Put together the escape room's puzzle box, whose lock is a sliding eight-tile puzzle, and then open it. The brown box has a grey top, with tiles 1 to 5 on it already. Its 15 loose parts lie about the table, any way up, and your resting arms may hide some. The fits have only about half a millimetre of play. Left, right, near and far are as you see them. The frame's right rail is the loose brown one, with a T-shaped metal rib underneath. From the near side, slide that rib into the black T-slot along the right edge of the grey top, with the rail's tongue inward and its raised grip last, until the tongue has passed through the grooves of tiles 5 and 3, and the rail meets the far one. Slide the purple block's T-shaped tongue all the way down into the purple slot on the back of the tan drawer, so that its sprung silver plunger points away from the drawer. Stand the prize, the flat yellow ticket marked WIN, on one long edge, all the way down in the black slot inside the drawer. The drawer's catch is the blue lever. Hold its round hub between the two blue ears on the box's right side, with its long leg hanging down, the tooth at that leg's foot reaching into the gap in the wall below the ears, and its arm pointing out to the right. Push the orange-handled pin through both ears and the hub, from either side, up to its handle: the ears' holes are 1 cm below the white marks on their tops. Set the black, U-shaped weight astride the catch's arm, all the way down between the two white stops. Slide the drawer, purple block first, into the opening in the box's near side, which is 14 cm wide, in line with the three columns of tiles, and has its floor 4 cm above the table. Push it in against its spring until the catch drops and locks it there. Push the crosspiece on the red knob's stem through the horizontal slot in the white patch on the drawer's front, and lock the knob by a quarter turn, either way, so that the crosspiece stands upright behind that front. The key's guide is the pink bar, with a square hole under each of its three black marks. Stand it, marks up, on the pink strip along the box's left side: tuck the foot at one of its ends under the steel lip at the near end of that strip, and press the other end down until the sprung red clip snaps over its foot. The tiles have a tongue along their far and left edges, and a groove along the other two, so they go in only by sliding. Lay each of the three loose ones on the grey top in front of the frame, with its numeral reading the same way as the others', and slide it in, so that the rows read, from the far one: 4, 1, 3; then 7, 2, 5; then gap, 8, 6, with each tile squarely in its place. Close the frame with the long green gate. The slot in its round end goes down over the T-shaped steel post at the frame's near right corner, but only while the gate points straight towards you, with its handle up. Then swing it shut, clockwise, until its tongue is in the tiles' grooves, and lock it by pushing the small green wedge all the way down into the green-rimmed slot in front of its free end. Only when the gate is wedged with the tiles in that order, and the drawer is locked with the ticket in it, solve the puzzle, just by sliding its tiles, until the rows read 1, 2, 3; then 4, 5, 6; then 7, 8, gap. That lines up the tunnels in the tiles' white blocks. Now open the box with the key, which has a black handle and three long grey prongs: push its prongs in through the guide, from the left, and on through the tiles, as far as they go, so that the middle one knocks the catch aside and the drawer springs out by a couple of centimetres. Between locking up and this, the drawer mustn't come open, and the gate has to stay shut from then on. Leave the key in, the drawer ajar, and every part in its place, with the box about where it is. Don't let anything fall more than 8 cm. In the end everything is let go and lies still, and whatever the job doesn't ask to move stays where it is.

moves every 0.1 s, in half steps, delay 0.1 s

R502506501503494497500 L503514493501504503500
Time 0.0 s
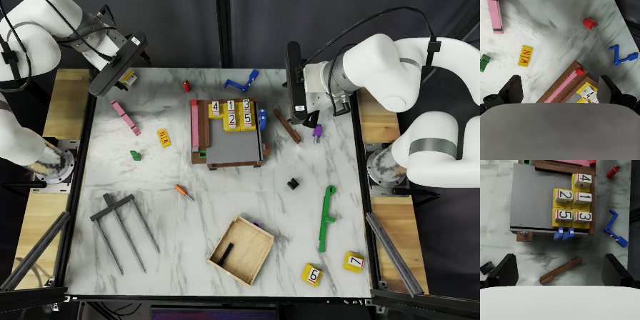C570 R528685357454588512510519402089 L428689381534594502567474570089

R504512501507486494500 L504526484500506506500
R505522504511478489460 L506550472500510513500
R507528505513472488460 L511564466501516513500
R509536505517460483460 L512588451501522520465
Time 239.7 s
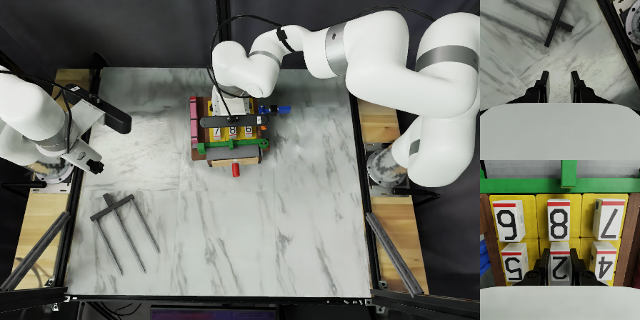C570 R491721365500600500600500508020 L406688315500600500418500557026

R497500535
R496500545
R495500547500500500507
R497500544
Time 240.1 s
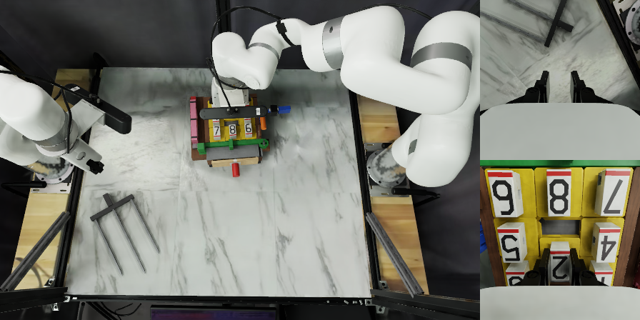C570 R490721372500600500600500509020 L406688315500600500418500557026

R496500533
R498502523
R500500513
R500500506
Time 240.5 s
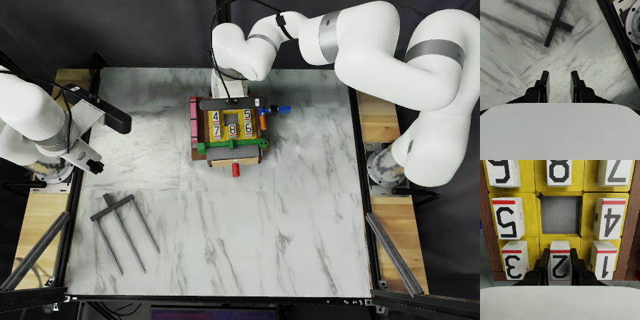C570 R490721378500600500600500509020 L406688315500600500418500557026

hold
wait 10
R499498502500500500514
R500496500500500500510
R502482501500500500507
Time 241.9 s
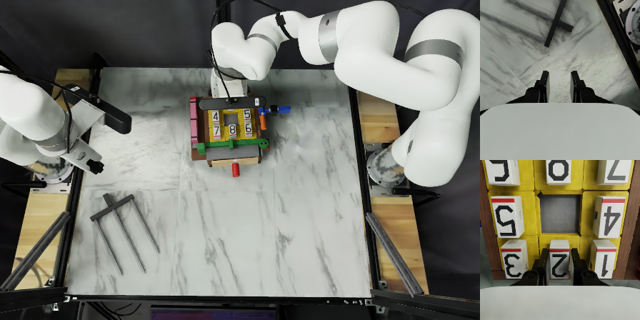C570 R489721378500600500600500509023 L406688315500600500418500557026

R504468501
R522468482
R542476462
R554490452
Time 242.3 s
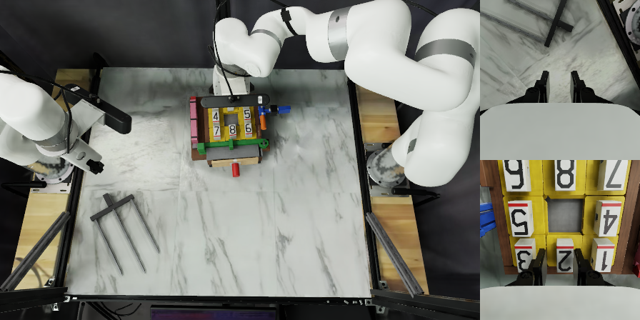C570 R491716377500600500600500508030 L406688315500600500418500557026

R554500454
R541514464
R531524473
R518530487
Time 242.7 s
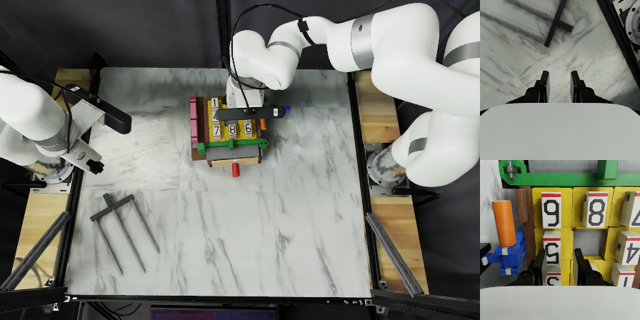C570 R501716367500600500600500509030 L406688315500600500418500557026

R508528496
R503518499501500498487
R503510499501500498487
R496504499500500500490
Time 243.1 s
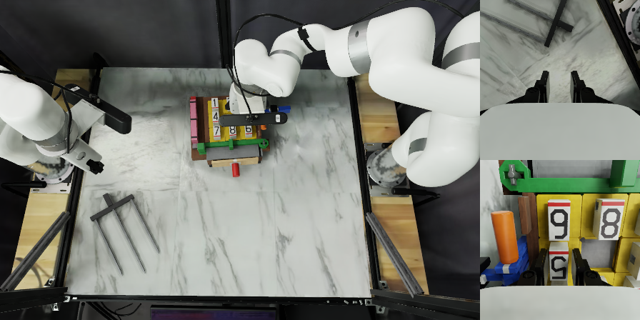C570 R503721366500600500600500509023 L406688315500600500418500557026

R492502499
R488502498
R487502500
R494500500500500500507
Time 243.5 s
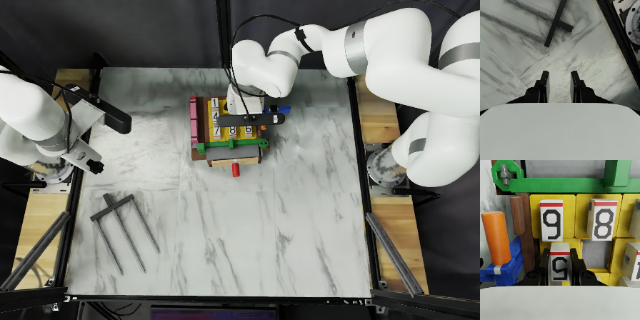C570 R501721366500600500600500509020 L406688315500600500418500557026

hold
hold
hold
R484502498
R467502496
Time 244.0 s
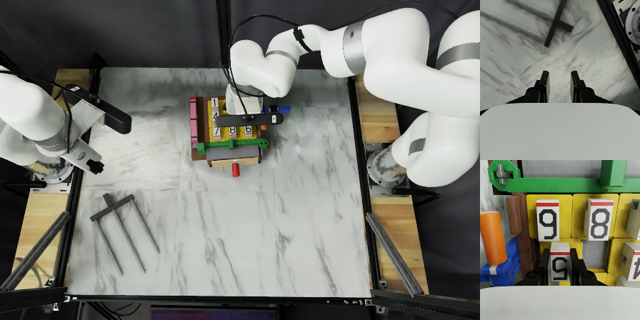C570 R500721366500600500600500508020 L406688315500600500418500557026

R461500496
R461500496
R469500497
R479500499
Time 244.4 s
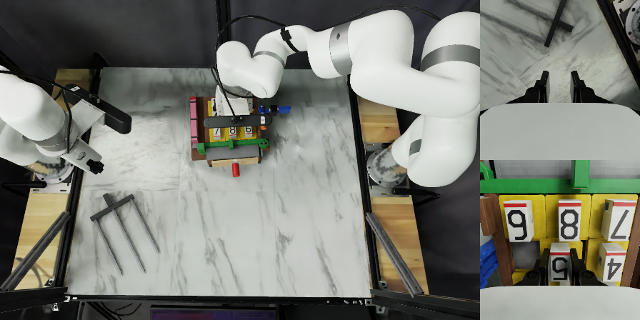C570 R493721365500600500600500508020 L406688315500600500418500557026

R489500500
hold
hold
hold
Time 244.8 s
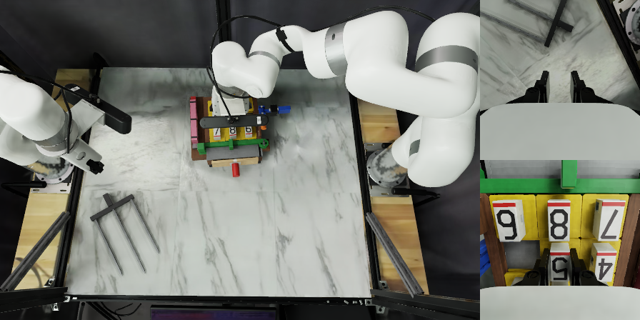C570 R491721365500600500600500508020 L406688315500600500418500557026

R500498500500500500514
R500496500500500500510
R500482500500500500506
R501468498
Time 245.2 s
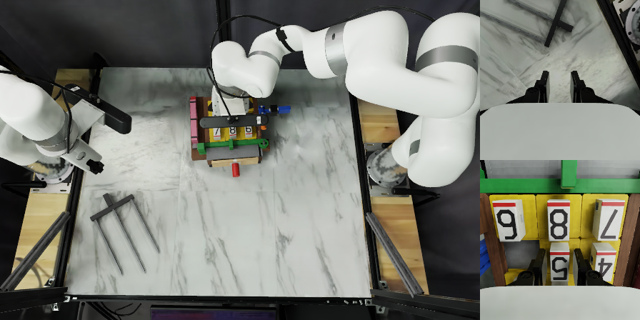C570 R491721365500600500600500508030 L406688315500600500418500557026

R520466482
R543474465
R555490456
R554500458
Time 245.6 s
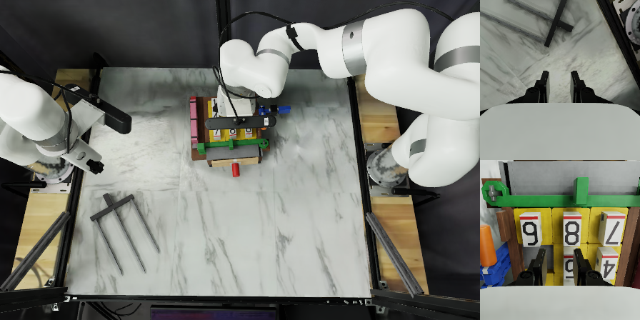C570 R496715360500600500600500508030 L406688315500600500418500557026

R542514467
R530524477
R518528487
R508528496
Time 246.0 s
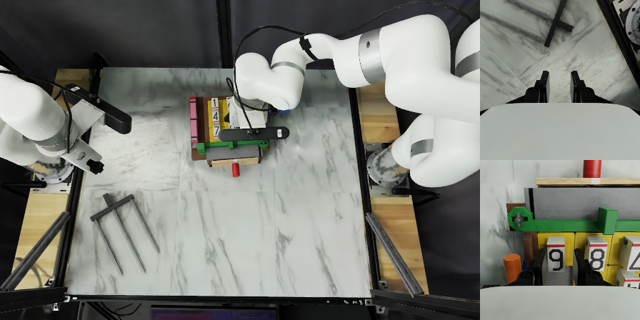C570 R503718355500600501600500508030 L406688315500600500418500557026

R503518499500500500487
R504510500498500499487
R501502509500500500491
R499500519
